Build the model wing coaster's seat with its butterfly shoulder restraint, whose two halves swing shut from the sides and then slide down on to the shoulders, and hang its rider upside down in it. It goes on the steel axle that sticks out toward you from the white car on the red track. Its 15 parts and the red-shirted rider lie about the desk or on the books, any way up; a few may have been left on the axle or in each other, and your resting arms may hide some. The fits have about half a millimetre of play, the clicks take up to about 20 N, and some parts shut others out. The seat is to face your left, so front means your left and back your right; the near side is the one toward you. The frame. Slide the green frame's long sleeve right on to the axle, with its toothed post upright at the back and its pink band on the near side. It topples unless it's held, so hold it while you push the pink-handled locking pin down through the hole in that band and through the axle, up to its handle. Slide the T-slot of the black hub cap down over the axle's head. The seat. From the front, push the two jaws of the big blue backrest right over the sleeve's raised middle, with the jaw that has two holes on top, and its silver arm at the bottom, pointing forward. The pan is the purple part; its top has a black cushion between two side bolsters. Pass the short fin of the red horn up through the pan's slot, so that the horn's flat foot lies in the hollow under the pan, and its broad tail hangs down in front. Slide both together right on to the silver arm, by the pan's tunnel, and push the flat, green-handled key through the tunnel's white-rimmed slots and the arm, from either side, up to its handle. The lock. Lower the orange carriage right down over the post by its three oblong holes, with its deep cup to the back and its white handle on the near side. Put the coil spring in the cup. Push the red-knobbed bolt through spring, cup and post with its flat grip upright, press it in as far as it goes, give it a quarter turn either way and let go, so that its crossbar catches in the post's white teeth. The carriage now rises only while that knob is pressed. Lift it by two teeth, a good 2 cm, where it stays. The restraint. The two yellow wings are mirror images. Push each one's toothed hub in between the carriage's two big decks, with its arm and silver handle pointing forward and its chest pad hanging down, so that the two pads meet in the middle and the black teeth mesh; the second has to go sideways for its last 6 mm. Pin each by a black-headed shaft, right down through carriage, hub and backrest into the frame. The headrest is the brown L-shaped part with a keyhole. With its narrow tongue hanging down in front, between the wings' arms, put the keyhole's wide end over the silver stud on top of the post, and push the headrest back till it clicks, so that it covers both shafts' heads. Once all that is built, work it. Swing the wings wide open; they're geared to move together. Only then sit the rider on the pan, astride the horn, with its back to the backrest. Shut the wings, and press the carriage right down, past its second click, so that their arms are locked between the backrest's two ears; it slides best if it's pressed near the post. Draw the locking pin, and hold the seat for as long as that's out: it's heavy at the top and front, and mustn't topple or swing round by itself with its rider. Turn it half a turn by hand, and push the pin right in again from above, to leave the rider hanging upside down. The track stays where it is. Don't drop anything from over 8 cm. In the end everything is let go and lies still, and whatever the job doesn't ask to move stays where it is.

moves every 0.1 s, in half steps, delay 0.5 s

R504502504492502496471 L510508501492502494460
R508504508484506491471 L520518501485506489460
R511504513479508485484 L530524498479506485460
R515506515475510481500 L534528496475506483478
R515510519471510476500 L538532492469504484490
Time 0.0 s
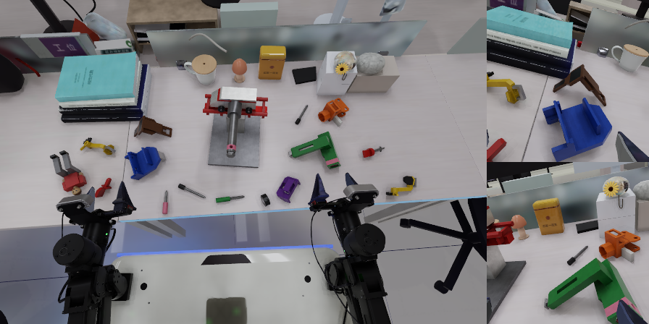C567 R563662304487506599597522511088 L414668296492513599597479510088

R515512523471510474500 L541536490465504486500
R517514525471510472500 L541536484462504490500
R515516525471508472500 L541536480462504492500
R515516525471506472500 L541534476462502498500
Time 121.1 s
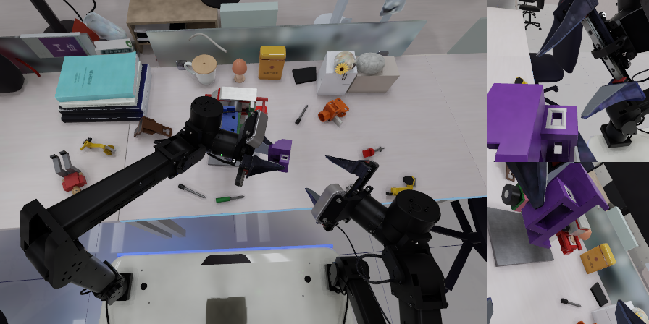C567 R542633294439530574542434562086 L525630298597512478479494403032

R482502501486496541500 L464492506543494490490
R484502499486496541500 L463494514545492490490
R484504497486496539500 L463500522544492492490
R484504493486494539500 L462506542542492492490
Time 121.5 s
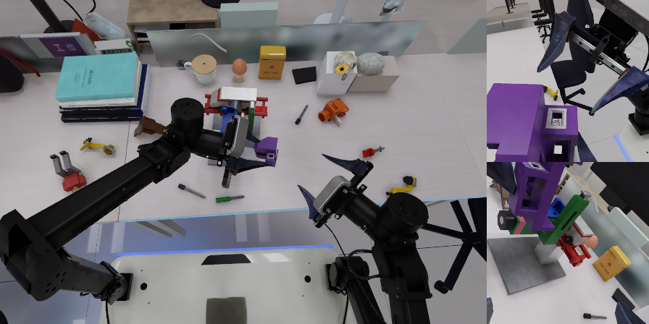C567 R540636296435520573559452565086 L518629300598510484482520404032

R484506493484492539500 L463510554542494494490
R486504491486492533500 L463516560538494494490
R488500491489492527500 L465518560534494496490
R490498491493494520500 L469512550530496496490
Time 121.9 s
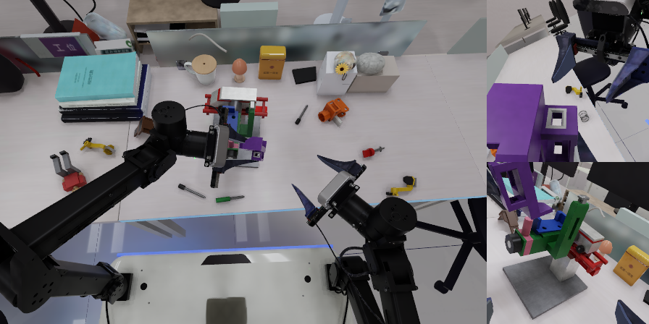C567 R537638296431510571568476569086 L511628303599508491489546412032

R494496494497496512500 L467512548530496498490
R496496498 L463514552530496498490
R498496498 L465516548528496499490
L464520546528496499490
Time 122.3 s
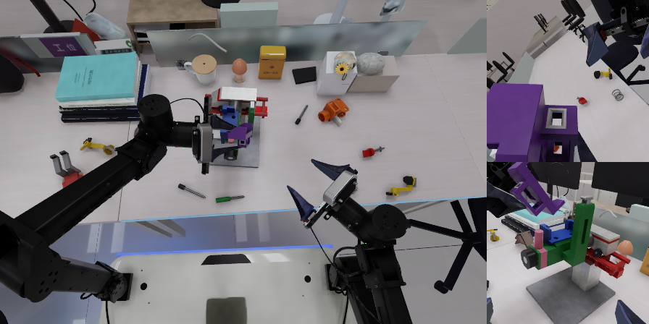C567 R535640295427502569569498573086 L504631315600506498495566425032

L458522546530496500490
L462522542528496499490
L460530538528496499490
L460540534530496500490
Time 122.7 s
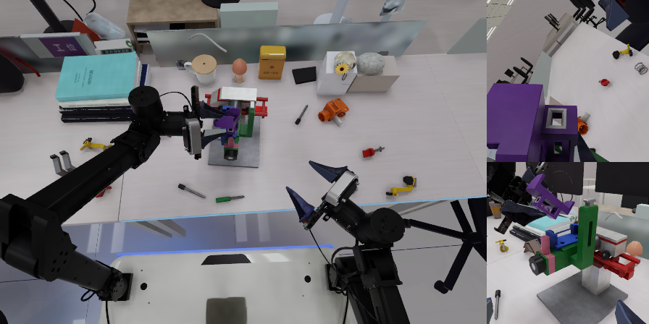C567 R534640295426499568568503574086 L496635327600505504498580440032

L465540528528496501490
L465550520526496501490
L465558514528496501490
L465562510526496501490
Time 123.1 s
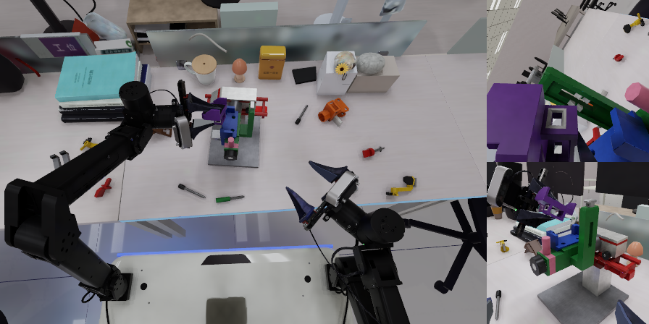C567 R534640295426499567567503574086 L488640336600503508500590456031

L466562504528494501490
L466562498530494504490
L468560496528496503490
L474554495526496503490
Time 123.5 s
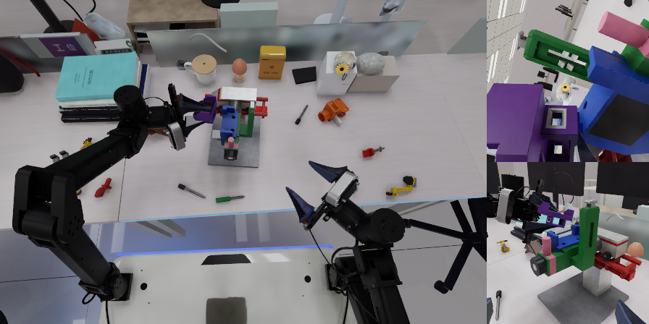C567 R534640295426499567567503574086 L481649340599503511501595470031

L482546491522496503490
L487538489518496501490
L490530491514498501490
L502518494508498500490
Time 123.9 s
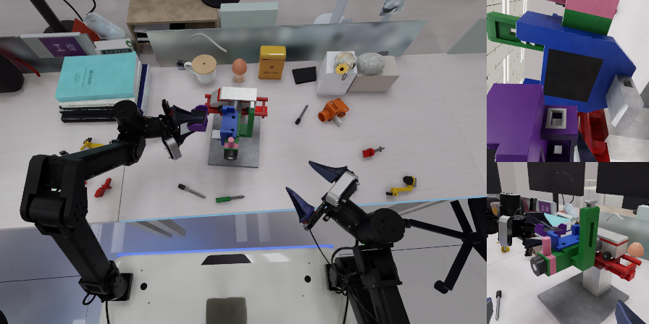C567 R534640295426499567567503574086 L475661341599502515500599487031

L514508495
L516506497
L518508497
L516508497500498500490
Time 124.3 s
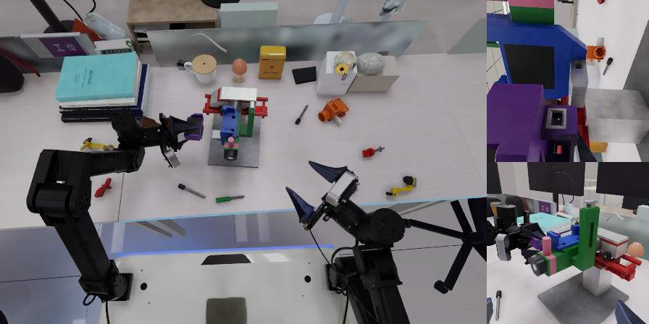C567 R534640295426499567567503574086 L472668340598501518499600499031

L516508499
L514508499
L508506498
L502504500
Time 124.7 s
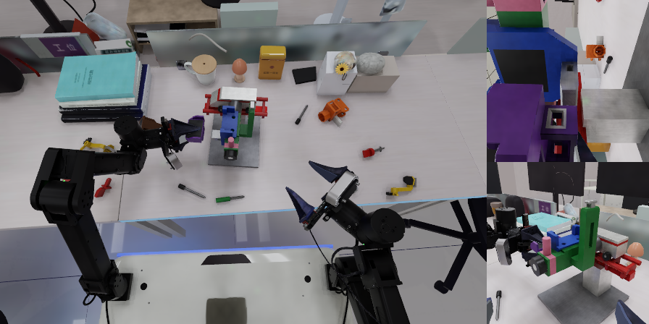C567 R534640295426499567567503574086 L474669339598501518499600502031

hold
L500504500
L500504498
L500504498
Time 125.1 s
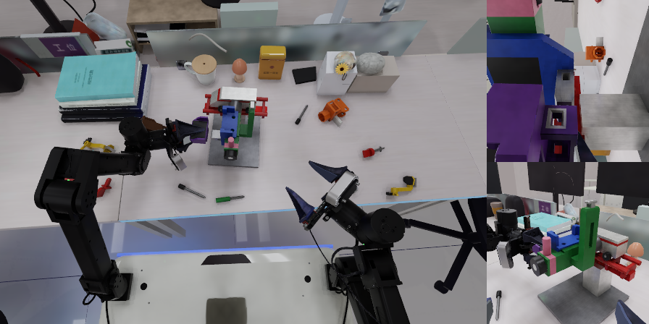C567 R534640295426499567567503574086 L476669339598501518498600503031

hold
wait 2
L502502498496500502490
L502504498494502504490
hold
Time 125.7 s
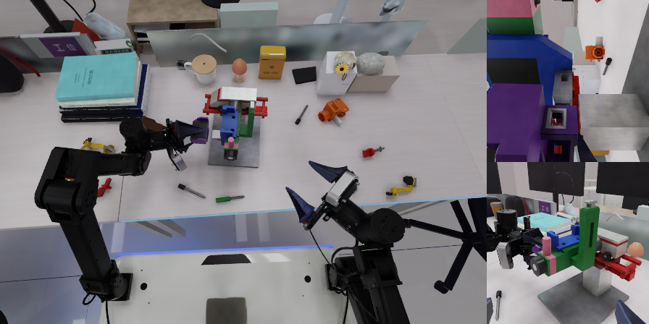C567 R534640295426499567567503574086 L476670339598501519498600502031

hold
L504494500
L508494498
L510496499
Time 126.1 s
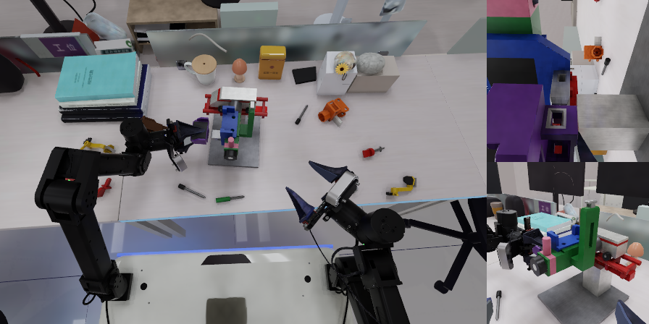C567 R534640295426499567567503574086 L476671339598503519497600499031

L510496501
L510496501
L510498501
L510498501
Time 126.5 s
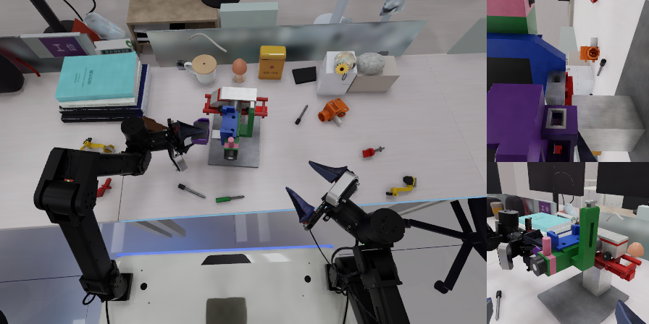C567 R534640295426499567567503574086 L477671338598503518497600498031

L510496501
L510498501
L512498501
L512498499
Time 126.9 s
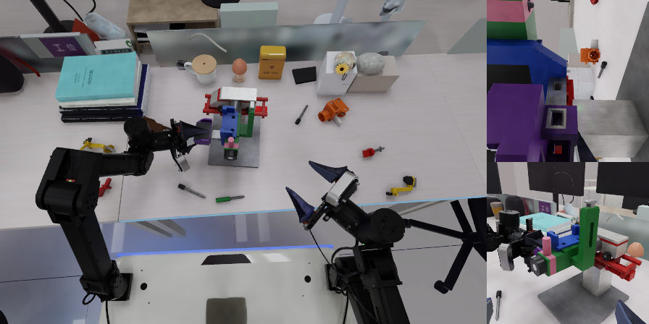C567 R534640295426499567567503574086 L479671338598503518497600499031

L512498499
L510498501
L510498501
L506498500
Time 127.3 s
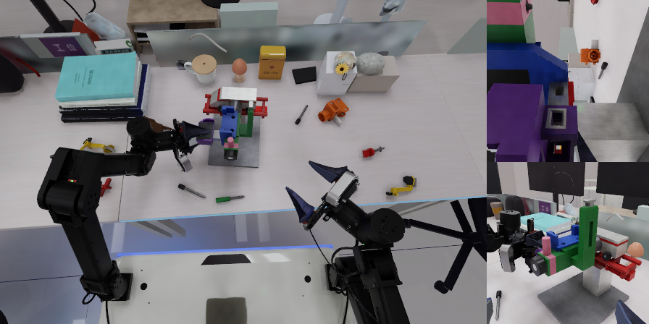C567 R534640295426499567567503574086 L481671338598504518497600499031

hold
hold
hold
L500500500500500498514
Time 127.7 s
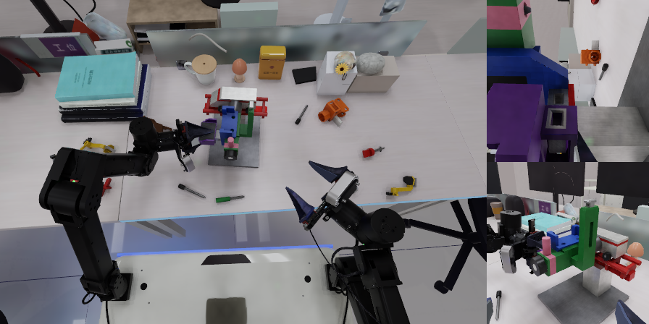C567 R534640295426499567567503574086 L482671338598503518497600500031

L500502500500500498512
L500500500500500500509
hold
hold
hold
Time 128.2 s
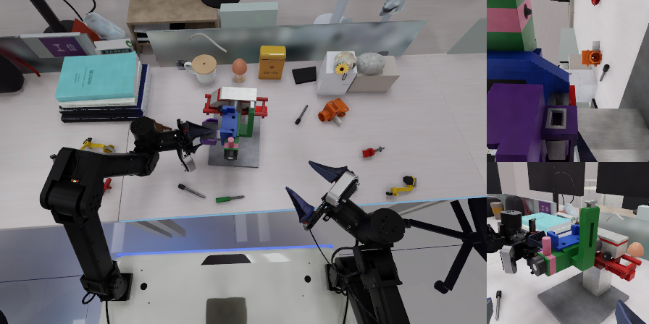C567 R534640295426499567567503574086 L483671338598503518497600499032

hold
hold
hold
hold
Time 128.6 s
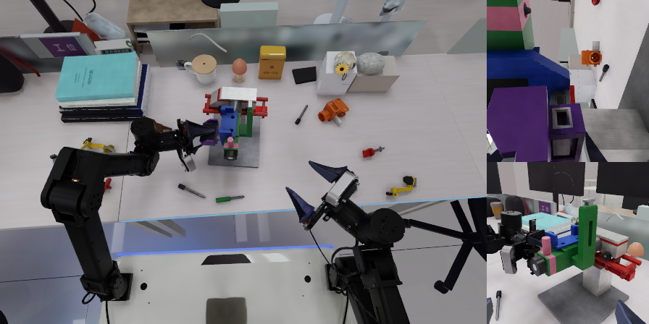C567 R534640295426499567567503574086 L483671338598503518497600499042

L474500495
L446500489
L426500492492494500500
L422498498486490501500
L456498500488494501500
L472504505480488501485
L474508509472482501485
L465506516466474500492
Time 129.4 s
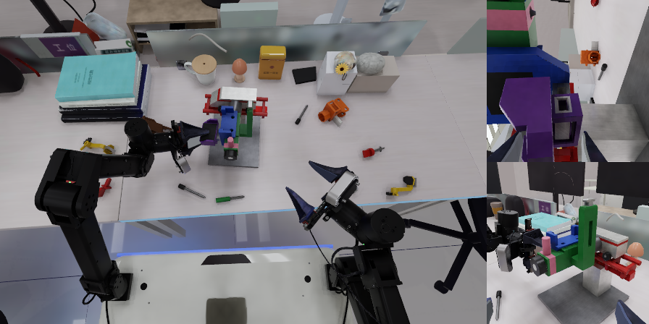C567 R534640295426499567567503574086 L475671337598503520497600498042

L459510518464472500500
L457514512464472500500
L458516508462472500500
L458518506462472500500
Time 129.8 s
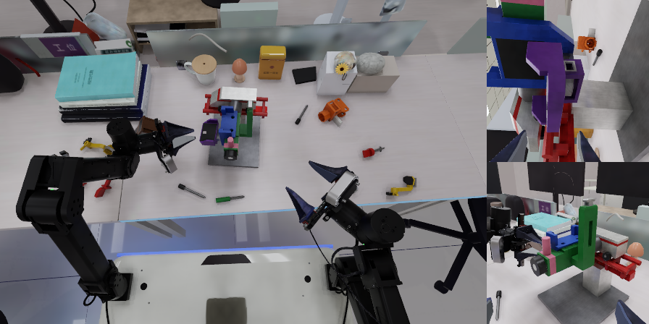C567 R534640295426499567567503574086 L467670338596507527497599487028

L458520504464472500500
L456524498464472500500
L456524494464472500500
L454526490462472500500
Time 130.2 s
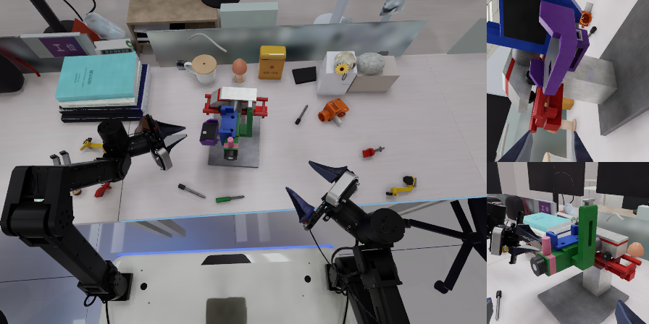C567 R534640295426499567567503574086 L458671340589516543501593464028

L455528488462472500500
L455530484464472500500
L457532480464472500500
L455532476464472500500
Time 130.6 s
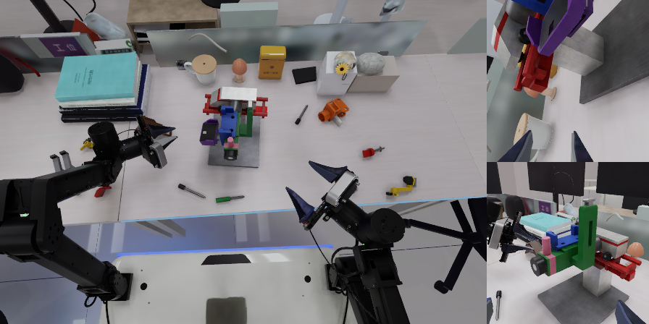C567 R534640295426499567567503574086 L450674339580527554508584446028

L455532476464472500500
L455532476464470500500
L457532474464470500500
L457532474464472502500
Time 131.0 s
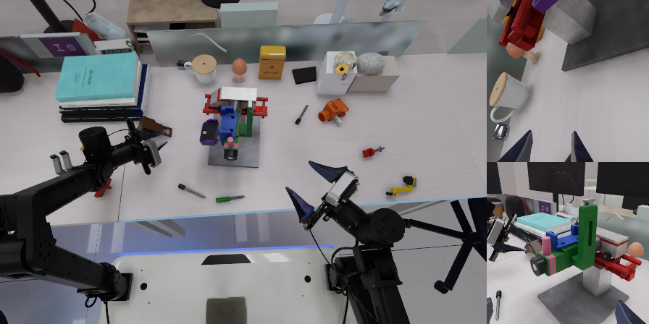C567 R534640295426499567567503574086 L442678337571538559517572433028

L455532474464472502500
L455528476464472502500
L455524478466472504500
L455522478466472504500
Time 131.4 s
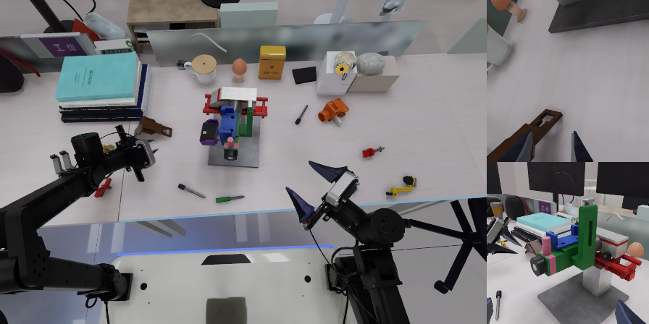C567 R534640295426499567567503574086 L434683332559552562529558424028

L455520476466470504500
L455518476466470504500
L455516476466472506500
L453512474466472506500
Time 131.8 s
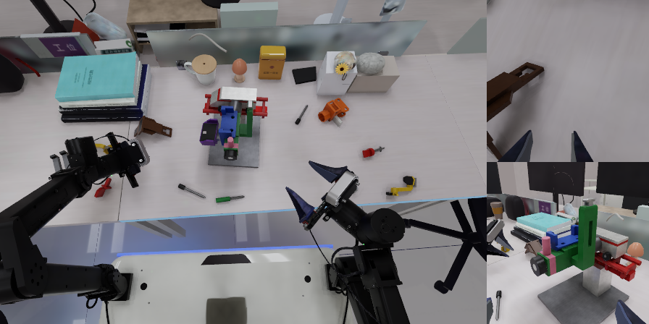C567 R534640295426499567567503574086 L424688327545568557543540419028

L456514470464472508500
L456512464462472508500
L456510462464472508500
L454504458464472508500
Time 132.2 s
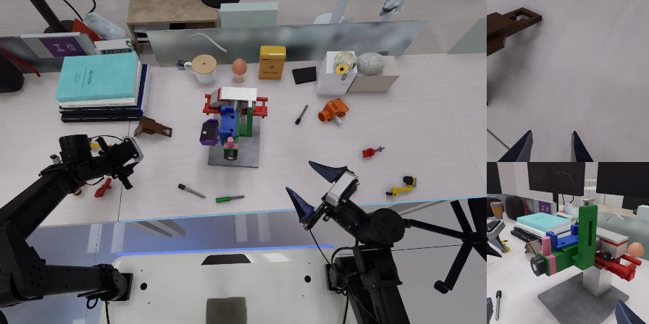C567 R534640295426499567567503574086 L417689324533579551554528421028

L456502454463474510500
L459498450463474510500
L459494446461474512500
L463490448465478510500
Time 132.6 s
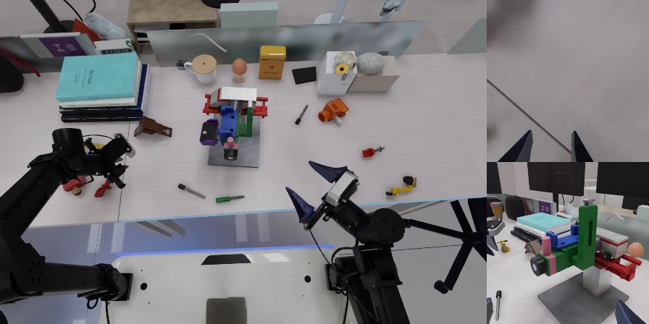C567 R534640295426499567567503574086 L408690318520590538566516427028

L470490452470482508500
L478494459476486507500
L485496471482490505500
L487496475486492505500
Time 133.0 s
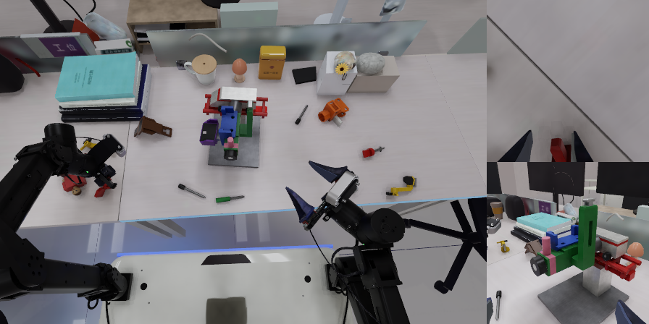C567 R534640295426499567567503574086 L400688311508598520576507436028

L489496479488492503500
L489496479488492503500
L491496482488494503500
L491498482488494503500
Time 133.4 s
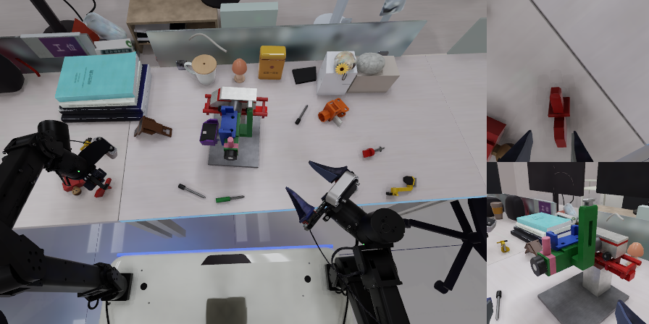C567 R534640295426499567567503574086 L396685304502600507581502442028

L491498482488494503500
L491498482490494501500
L495500488492496502500
L498502492494498500500
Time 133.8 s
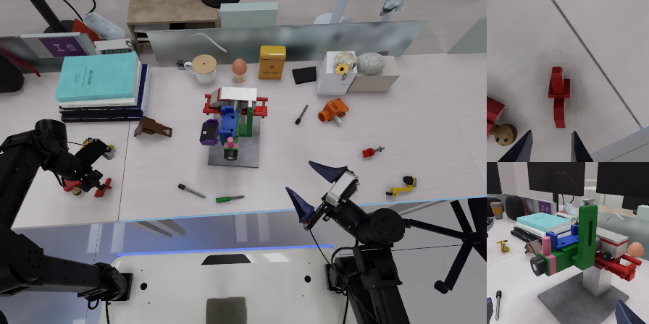C567 R534640295426499567567503574086 L394683302499600502583502445028

L500502494
L500504494
L500504496
L500504496
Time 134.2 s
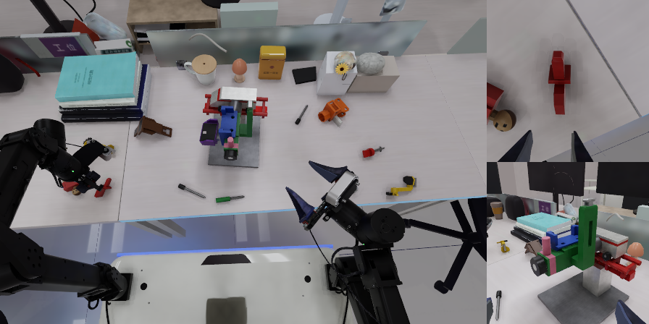C567 R534640295426499567567503574086 L392683300497600498585501447028

L500502496
hold
hold
hold
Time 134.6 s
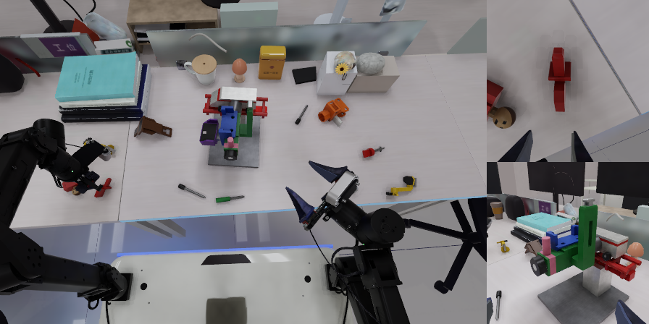C567 R534640295426499567567503574086 L392683299497600497585500447028

hold
L498524500498498502500
L498544500
L498540500
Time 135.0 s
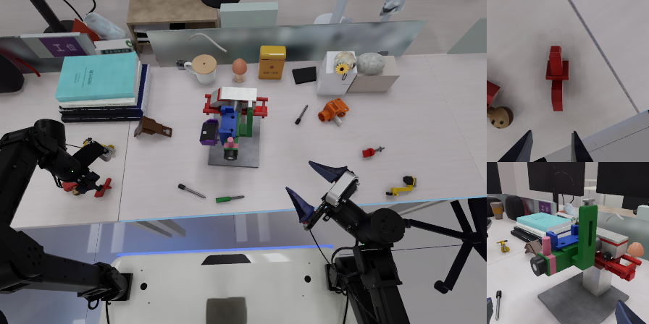C567 R534640295426499567567503574086 L392683299498600496585500447028

L498532502
L498530502
L498532500498500500500
L498526502
L498518502
L500514500
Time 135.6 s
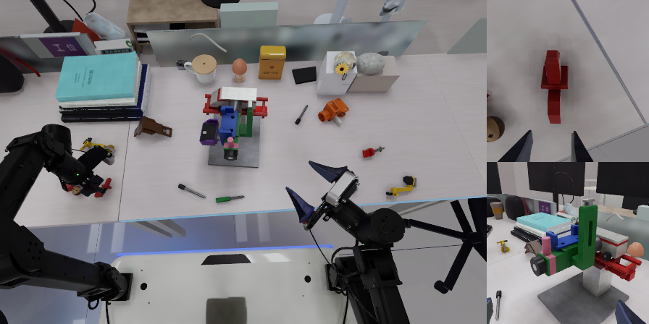C567 R534640295426499567567503574086 L392690299497600495585500448028

L500516498
L500518498
L498518500
L498516500
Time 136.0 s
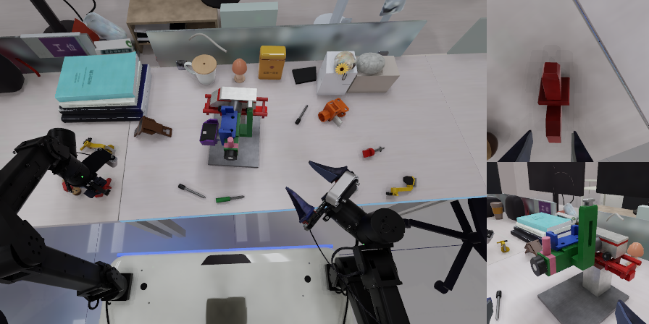C567 R534640295426499567567503574086 L392694299497600493586499448028

L500512498500500502473
L500506498500500502473
L500502500502500500488
L500502500502500500492
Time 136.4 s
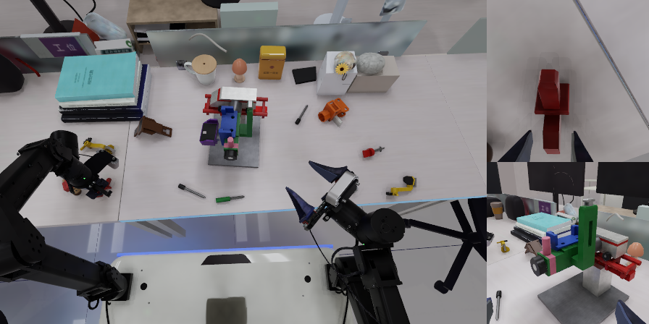C567 R534640295426499567567503574086 L392697298497600493586499448028

L502502500500502500492
L502502500500502500492
hold
hold
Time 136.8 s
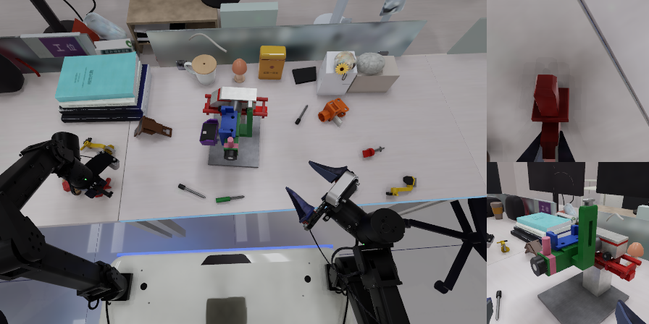C567 R534640295426499567567503574086 L391698298497600493586499449010

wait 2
L500472502
L500442502
L515428513504506494492
L529434520505512488492
L549464529505522476492
L560486535507528472492
L568498538510530468492
L570498542510530468492
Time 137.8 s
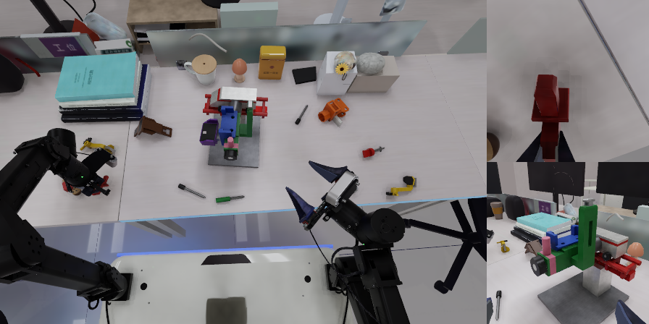C567 R534640295426499567567503574086 L391691300497600495586500448010

L570496542512530469492
L570494540512530471492
L570492540514530469492
L570492542516530469492
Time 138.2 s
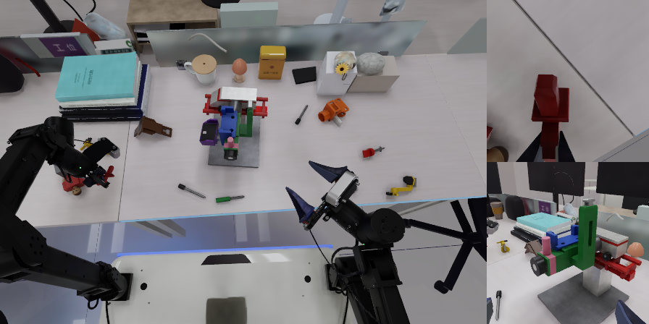C567 R534640295426499567567503574086 L401687306511599499576491436010

L572492542516528469492
L574490542516528469492
L574490540516528469492
L574490538516528467492
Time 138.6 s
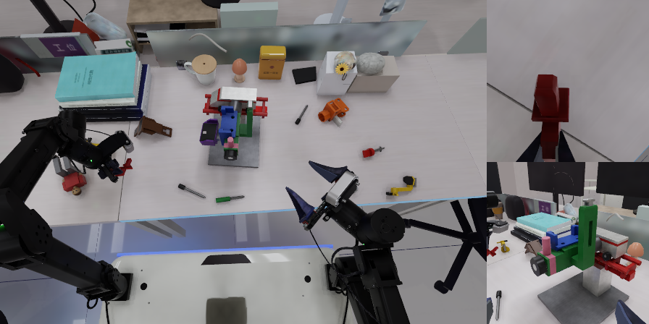C567 R534640295426499567567503574086 L413687314529596502561483422010

L574490538518528467492
L574490538518528467492
L576492538518528467492
L576492536518528465492
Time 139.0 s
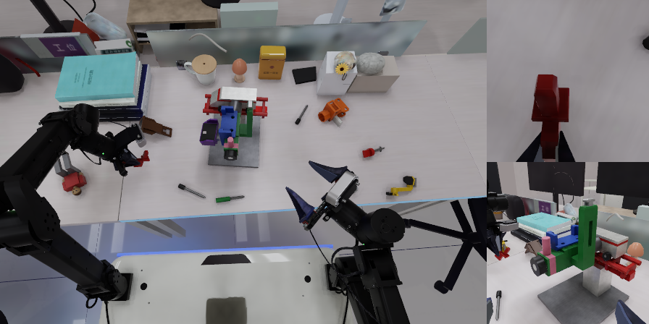C567 R534640295426499567567503574086 L426687321546589504543481412010

L576492534518526465492
L576492532518524465492
L577492528520524465492
L577490526520524463492
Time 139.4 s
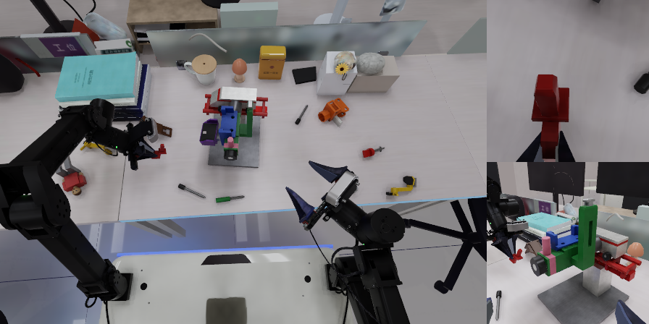C567 R534640295426499567567503574086 L439688328562578502524484404010

L549486517513516475492
L544482508509510480492
L548478506507508482492
L548480508507508482492
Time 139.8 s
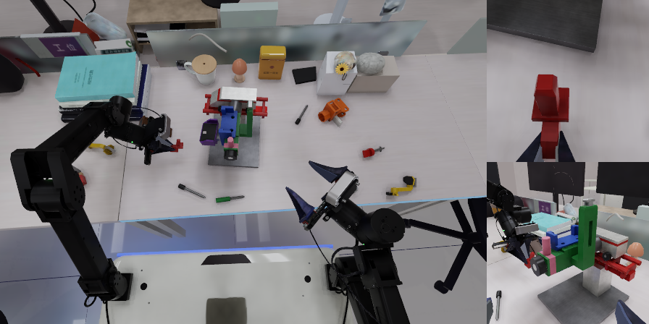C567 R534640295426499567567503574086 L452690334576565499506491401010

L542482506505506486492
L532480504503502490492
L526480501500500492492
L524480501500500492492
